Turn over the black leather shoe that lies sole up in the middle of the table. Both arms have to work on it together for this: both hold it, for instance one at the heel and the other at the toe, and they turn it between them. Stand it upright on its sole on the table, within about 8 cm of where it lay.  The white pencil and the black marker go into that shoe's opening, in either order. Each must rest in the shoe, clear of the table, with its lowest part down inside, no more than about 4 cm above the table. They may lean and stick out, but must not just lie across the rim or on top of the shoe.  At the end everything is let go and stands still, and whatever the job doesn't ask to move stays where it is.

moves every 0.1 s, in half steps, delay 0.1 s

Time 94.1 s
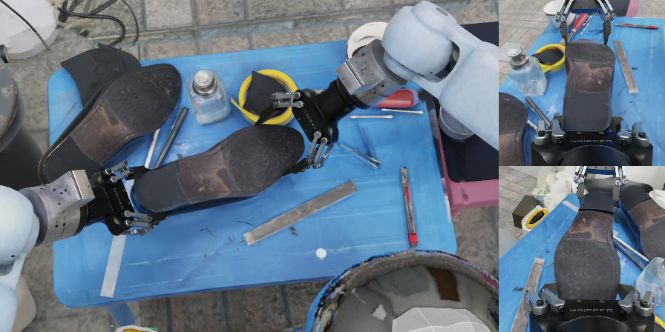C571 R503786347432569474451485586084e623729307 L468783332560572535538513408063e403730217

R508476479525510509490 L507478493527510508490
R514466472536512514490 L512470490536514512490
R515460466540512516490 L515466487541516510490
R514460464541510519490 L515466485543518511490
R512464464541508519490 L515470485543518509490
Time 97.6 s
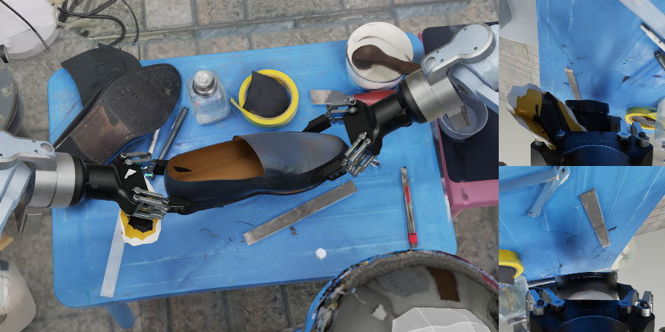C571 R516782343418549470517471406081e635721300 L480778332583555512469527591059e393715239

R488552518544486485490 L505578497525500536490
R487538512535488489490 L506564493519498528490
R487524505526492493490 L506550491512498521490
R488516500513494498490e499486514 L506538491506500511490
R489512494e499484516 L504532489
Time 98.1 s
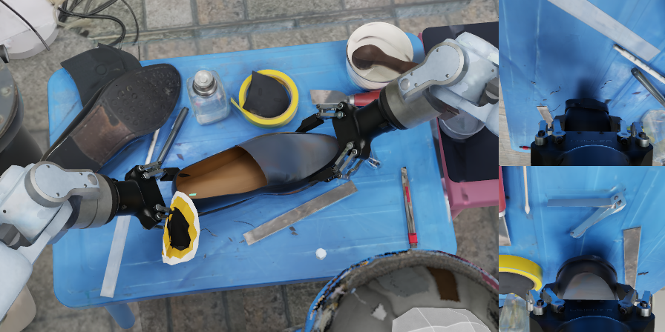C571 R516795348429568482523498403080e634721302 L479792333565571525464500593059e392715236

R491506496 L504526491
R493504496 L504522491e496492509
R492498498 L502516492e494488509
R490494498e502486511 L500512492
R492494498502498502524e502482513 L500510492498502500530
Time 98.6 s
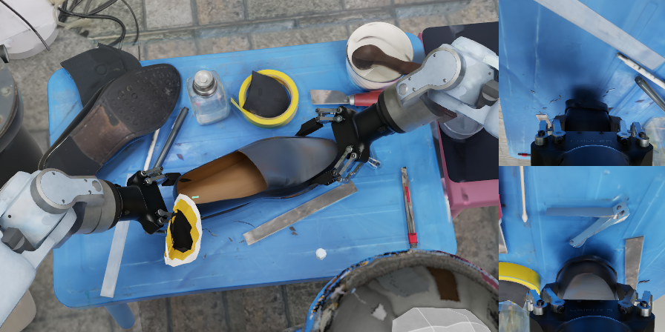C571 R516798347429568481524498403080e634719304 L479796333565572525463500593059e392714237

R494492499502498502524 L500508492500502500530
R494492501502500502520 L499508494500502500525
R502502502502500500507 L496506497500500500508
R502504498 L496506497
R502504498 L498504498
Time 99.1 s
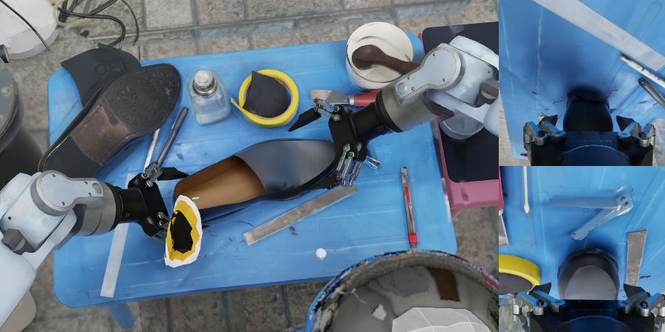C571 R515796347428566481525499403102e634717305 L480796332566571525465500594087e392714237

R502504500
hold
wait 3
R512490502 L486488497
R521480506 L477478493
R537462510 L460452488
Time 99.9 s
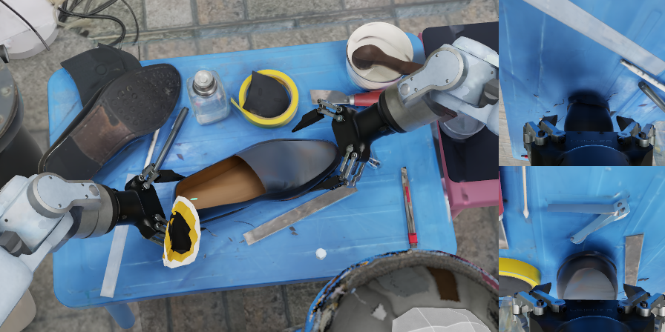C571 R517796348428567481525499403102e636715304 L478796331565572525464501593087e391712235

R548446514 L448432483
R559438520 L448436504499486504460
R561434519 L461448521494474507460
R552444517 L482462539492462511460
R542454513 L486472556491452513464
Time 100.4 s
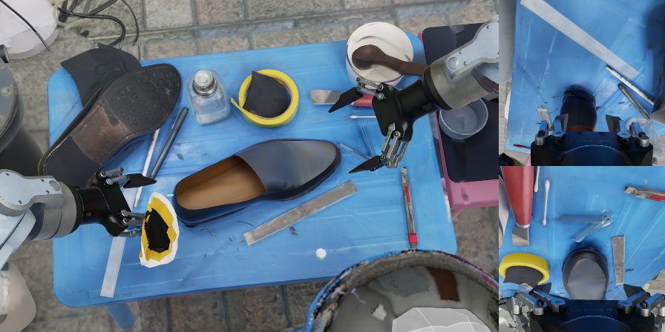C571 R531783351428567481524499403102e643707301 L465785332558575531450503587051e388703229

R524472505 L499474557492450511475
R511484504 L496476558491450513487
R500492500 L502492551492456511500e493462574
R498494500 L498508549493462513500
R498496500 L503540533494472511500
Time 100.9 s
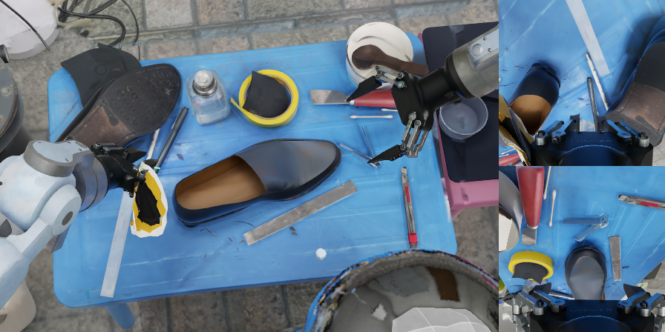C571 R536778353428567481524499403102e645703299 L461782346531584545416502554021e388702239

R498496500 L514560523494480507500
R498496500 L510556510496486501500e512508541
R498496500 L509538504496494499500e503488533
L497514505
L503500505
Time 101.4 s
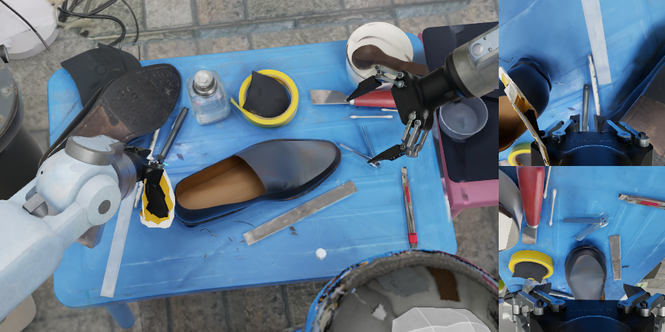C571 R536778353428567481525499403102e645703299 L462793350520587545409500541021e390703250

L504498503
L504498503
hold
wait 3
L504516509
L509532518
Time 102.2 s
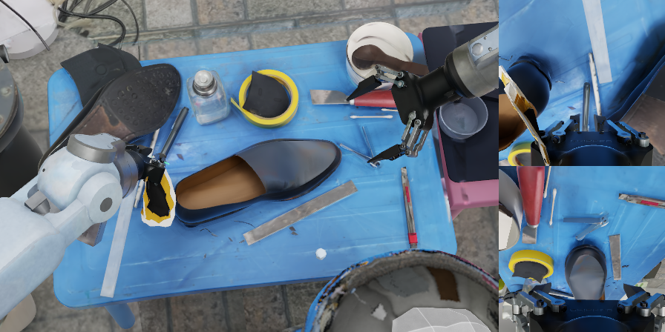C571 R536778353428567481525499403102e645703299 L463793352520587545409500541021e391703252

L509538516
L508536512e508494532
L504526509e504484529
L498516508
L499508504500498500479
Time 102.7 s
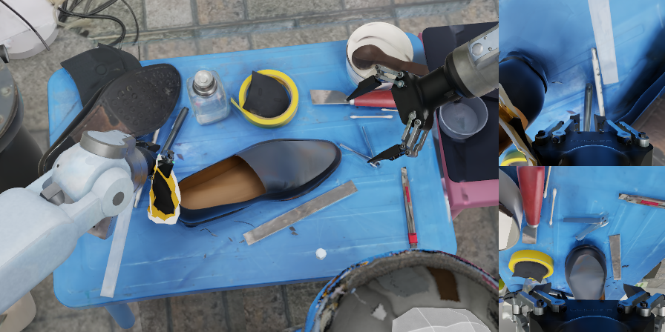C571 R536778353428567481525499403102e645703299 L465801355520587545409500541021e393704258

L502506500500498500479
L502504500500500500489e500484512
L502504498500500500490e500484512
L492502488500502502490
L488498481500500502490
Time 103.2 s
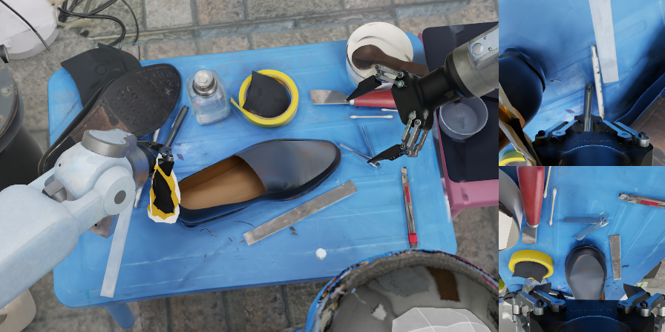C571 R536778353428567481525499403102e645703299 L465801356520586546408500540010e393702259

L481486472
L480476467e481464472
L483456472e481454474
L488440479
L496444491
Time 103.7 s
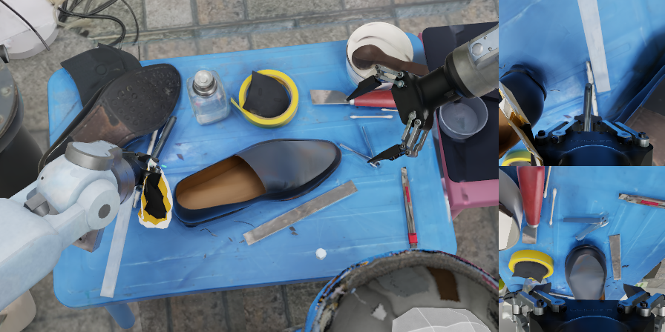C571 R536778353428567481525499403102e645703299 L461795349519587545408500540010e389696254

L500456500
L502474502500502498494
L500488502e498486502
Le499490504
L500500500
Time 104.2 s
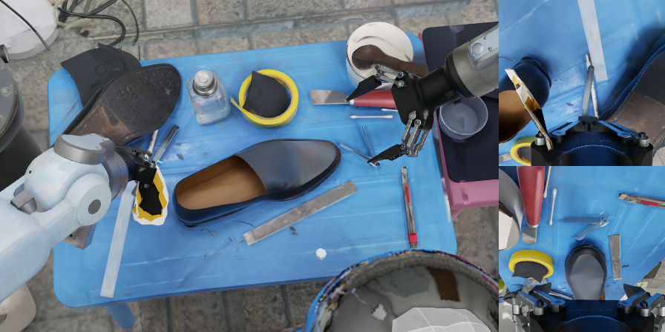C571 R536778353428567481525499403102e645703299 L460788349520587545409500541000e388691252

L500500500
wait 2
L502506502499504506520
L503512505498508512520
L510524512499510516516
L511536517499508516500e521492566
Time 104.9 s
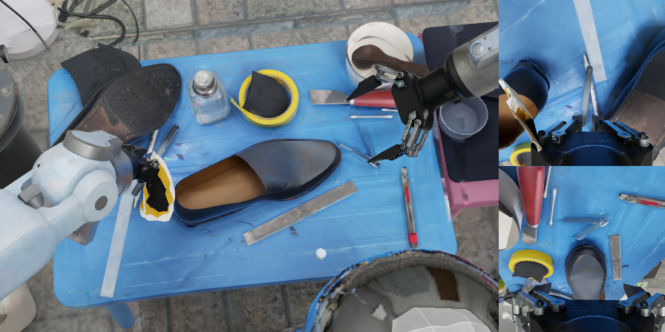C571 R536778353428567481525499403102e645703299 L461789350517588544410496544017e389691256

L511542517498504510500e520488559
L502538519
L499532514
L500530510
L501524506e509486524
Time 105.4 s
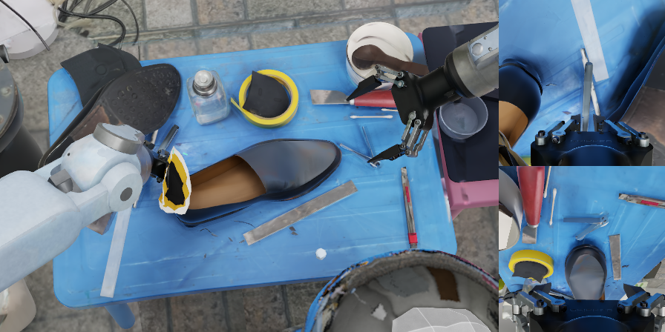C571 R536778353428567481525499403102e645703299 L463798354513589543412490546019e393691266

L501518504e509478524
L499506506500502500481
L498504502500500500481
L498502502500500500489
L500502500500500500490e502490509
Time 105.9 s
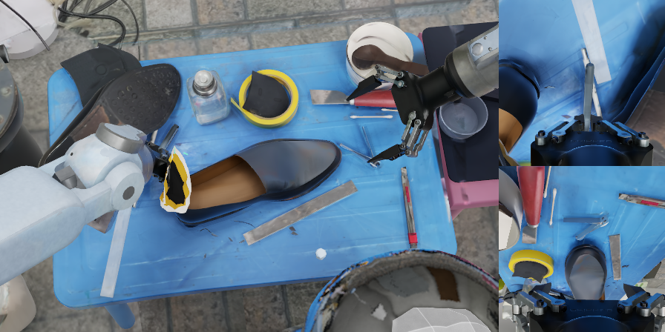C571 R536778353428567481525499403102e645703299 L463801355514589543412491546010e394689270

L497492495498500500490e500480502
L494480489
L497454487499500496490
L499438485497500493490
L501440496499500494490
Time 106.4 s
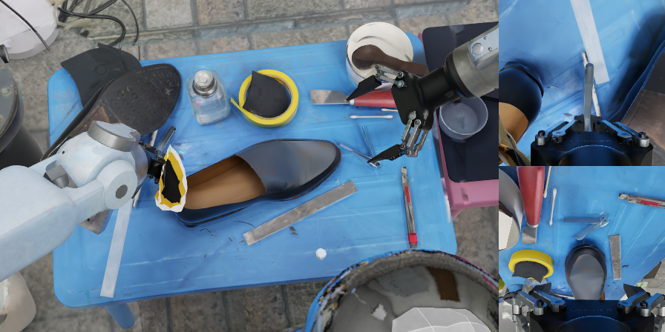C571 R536778353428567481525499403102e645703299 L462796353515590541412494546010e393685268

L504452503e497458495
L502476500e501466504
L500490500
L503500496
L504498499
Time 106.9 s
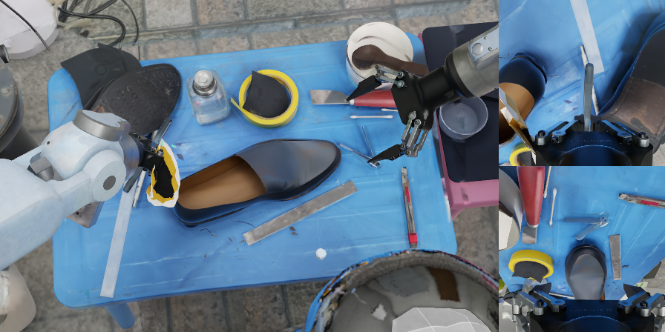C571 R536778353428567481525499403102e645703299 L462788353517590541412495546010e392679266

hold
hold
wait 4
L507492493495506503490
L513482484491514506490
L526462475487528514490
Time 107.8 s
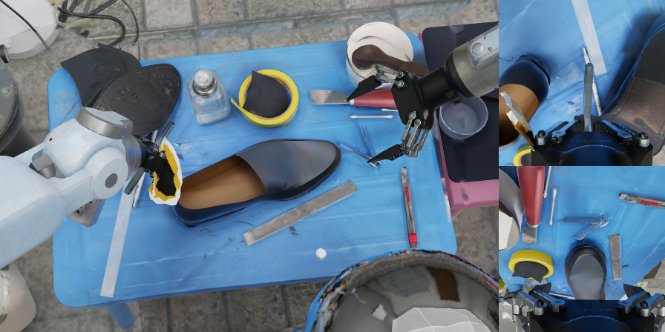C571 R536778353428567481525499403102e645703299 L463787351517591538413496549010e393676268

L534450466484540519490e532420552
L543452462481544521490e562374576
L532460462481544525490
L531470457480544527490
L533476458482542527490e622378572
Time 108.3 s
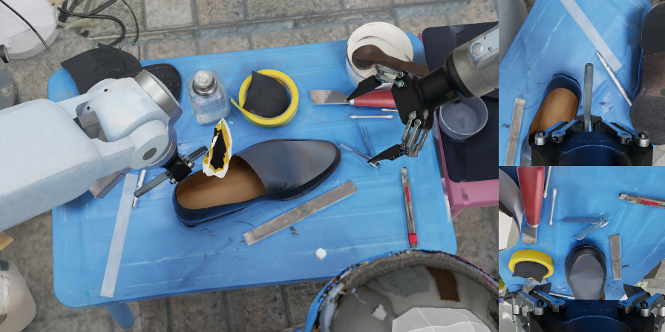C571 R536778353428567481525499403102e645703299 L475777340511598515438495578010e406655282

L528492465483540523490e620410563
L524504472485536521490
L517532489489524516490
L516554499492518509490e583504552
L511562506495510505490e576510546
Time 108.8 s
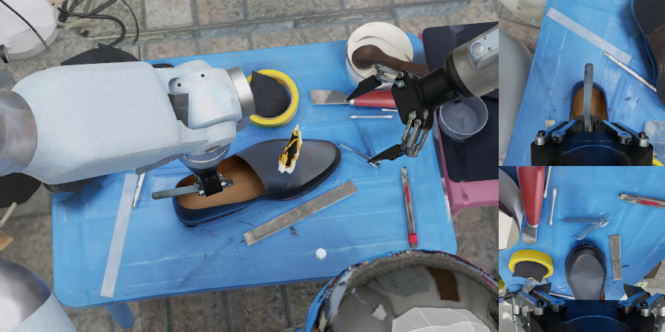C571 R536778353428567481525499403102e645703299 L483780332497600500466499594010e431640298

L505556507497504505490
L507546507
L509538504
L507524504e528506514
L505514503e527496510
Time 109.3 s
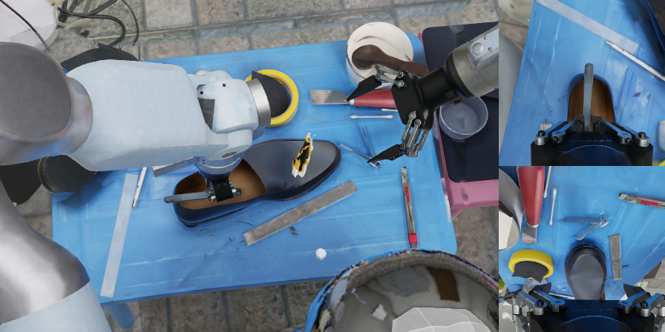C571 R536778353428567481525499403102e645703299 L486791333495600498469500595010e441645306

L496504507
L497500505
hold
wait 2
L500500502500500500514
L500498502500500500510
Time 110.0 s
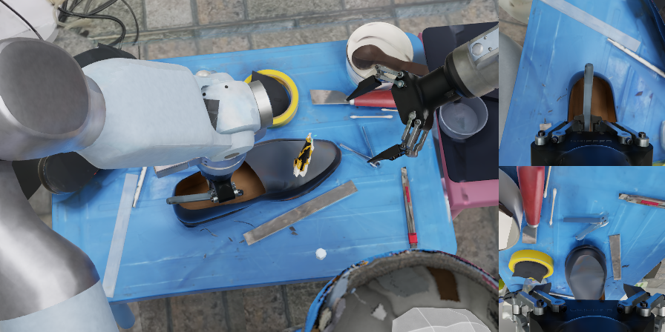C571 R536778353428567481525499403102e645703299 L486792333495600498469500595011e444644306

L500484502500500500507
L500470502
L498444502502498498500
L496424499
L481442504507484493500e472446456
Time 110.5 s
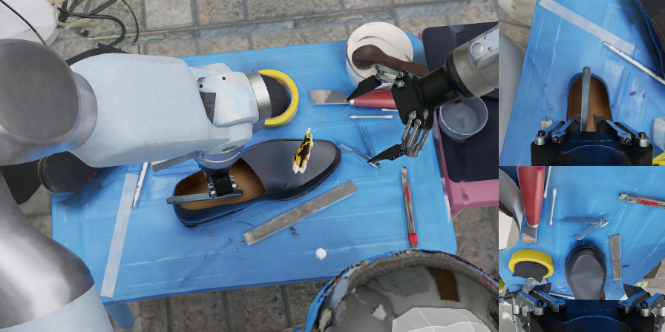C571 R536778353428567481525499403103e645703299 L485784333495600498468500595019e442639303

L465470509515470487500e452464455
L440496504517460485500
L436506501518456483500
L435512499516454481500
L436514501519454479500
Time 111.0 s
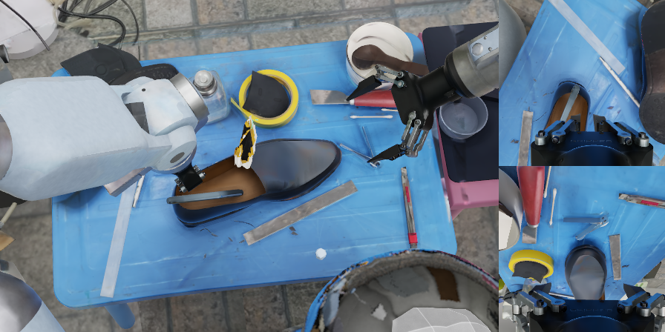C571 R536778353428567481525499403103e645703299 L474779337506599514439492579019e426634290

L436514501519454479500e420524441
L439514498519454479500e425530440
L442520502518456481500
L451526502516456481500
L470546506514460482500
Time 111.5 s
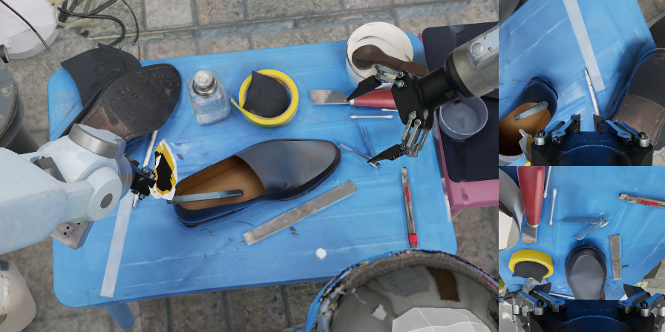C571 R536778353428567481525499403103e645703299 L458782341513592538411494545019e407642276

L488560510513466486500
L501552506508478489500
L505538503504488493500e488546508
L503518505501494496500
L502506500
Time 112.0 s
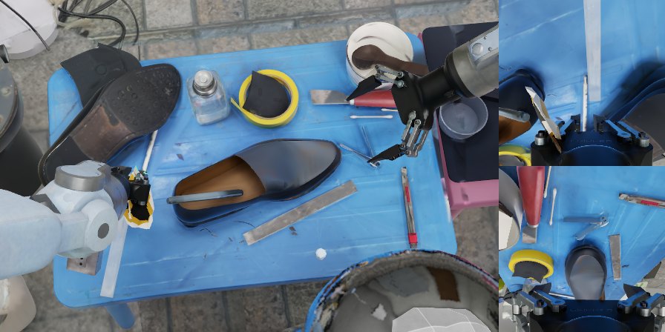C571 R536778353428567481525499403103e645703299 L455793343512587548403500524019e401655276

hold
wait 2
L504518511500498500500
L508538522500494500500
L508542522
L507538518
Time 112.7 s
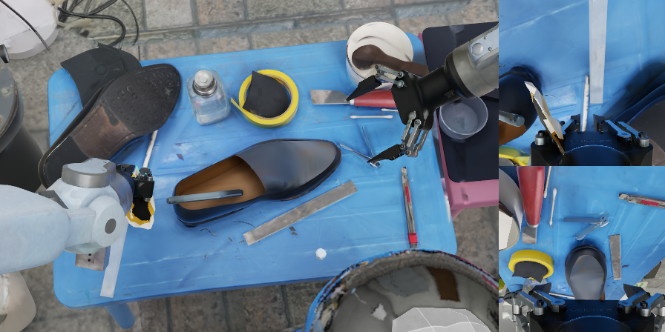C571 R536778353428567481525499403103e645703299 L456797346511587549402500521019e402659280

L503526513
L504516509
L503508505
L504502503
hold
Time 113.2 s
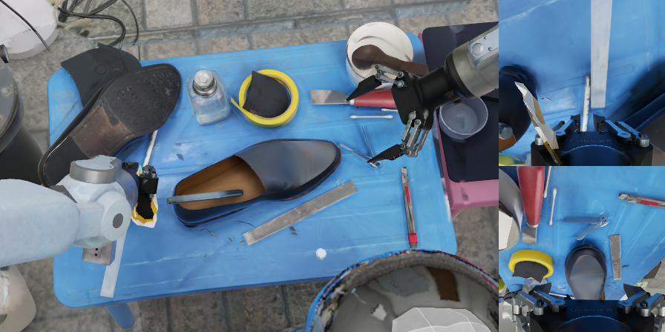C571 R536778353428567481525499403103e645703299 L456802349510587549402500521019e404663284

hold
L502504500
L504508503
L502512502
L500500500
L500500500500500500500
hold
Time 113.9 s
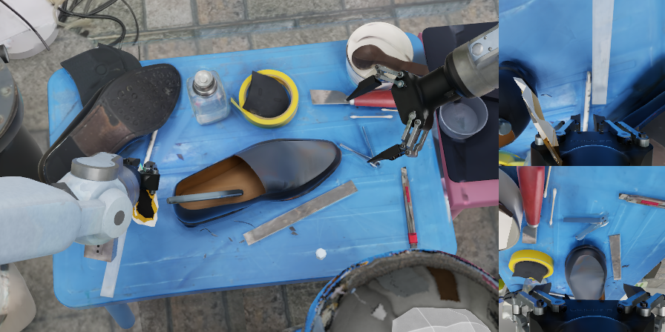C571 R536778353428567481525499403103e645703299 L457802350511586550402500521019e404664284

hold
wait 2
L500502490500500500480
L499504484498502502480
L497506485498502502490
L498504489498500502493
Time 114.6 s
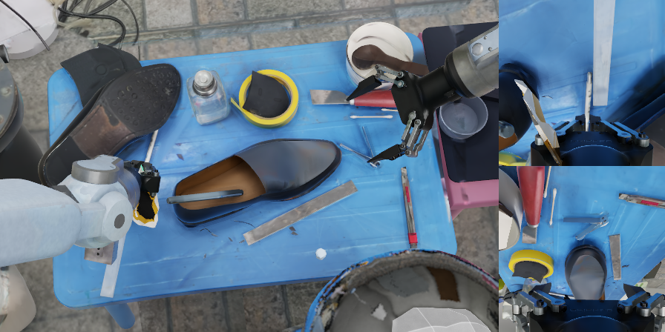C571 R536778353428567481525499403103e645703299 L457802350511586550402500522007e404663284

L501492494498502500493
L504478499498506500493
L503452507500510500493
L504432511500514500493
L500438508502512500493
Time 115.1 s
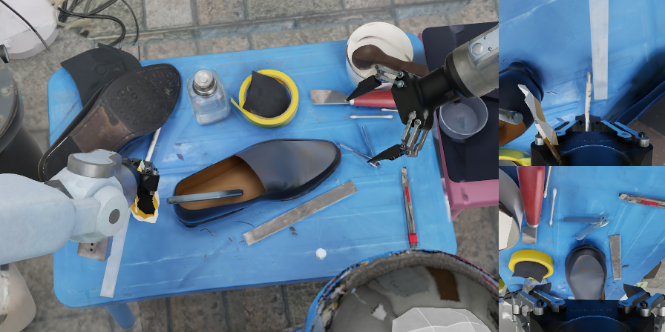C571 R536778353428567481525499403103e645703299 L458796349514587547404500527007e403659282

L498452508502508500493e488474469
L498478500e490492480
L502488502
L504496501
hold
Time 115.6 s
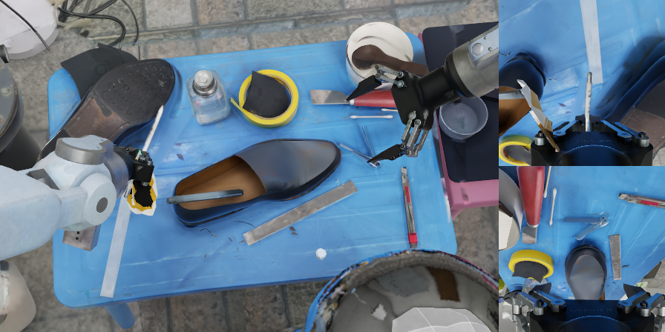C571 R536778353428567481525499403103e645703299 L458789350516587547405500532007e402653277

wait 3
L505486495497506504493
L508474489494514507493
L518452483487528512493
L520436473482540517493
L523434478484544519493
L522448474481542521493
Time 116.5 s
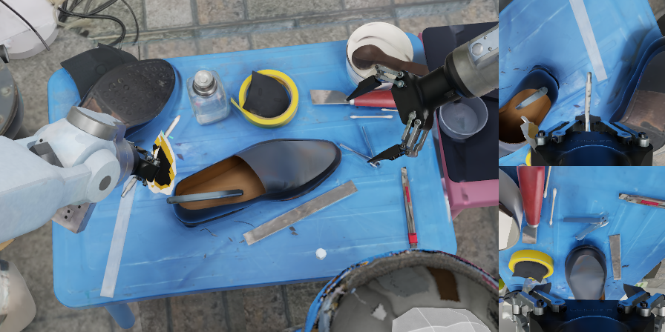C571 R536778353428567481525499403103e645703299 L462779344517593533416496554007e407643277

L524466472481542521493e556446526
L525472477484542519493
L526482473482542519493
L526486475482542519493e595450542
L524508484485536515493e598466551
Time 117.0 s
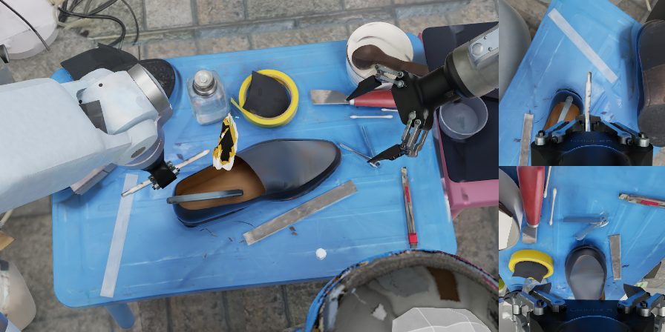C571 R536778353428567481525499403103e645703299 L470772334508599509444497583007e422631284

L513528495489528514493
L510550500492518511493
L517560506494512507493
L525554509495506503493
L529544510
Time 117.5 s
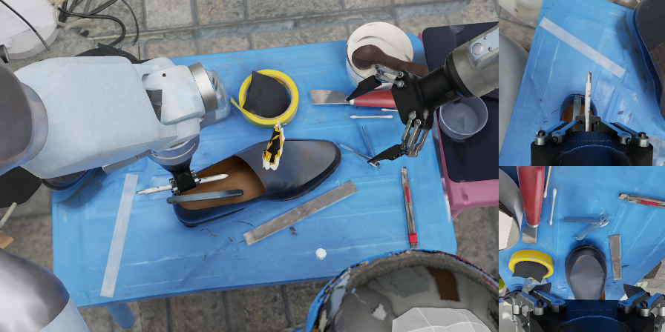C571 R536778353428567481525499403103e645703299 L474781333499600500462500593007e438631296

L524534511
L521530508
L513520507e496524511
L507512504e489518506
L504506503
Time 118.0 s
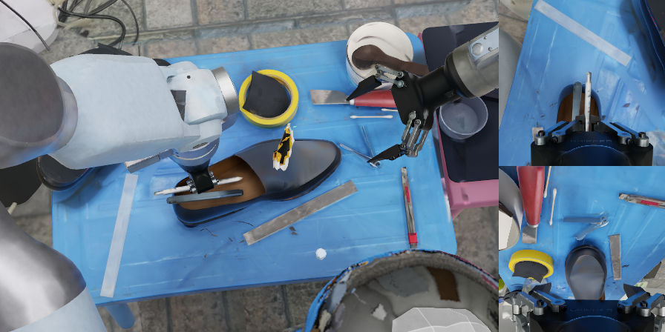C571 R536778353428567481525499403103e645703299 L479788335499600499463501593007e441638302

hold
hold
hold
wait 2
L500500500502500500514
L500498500500500500509
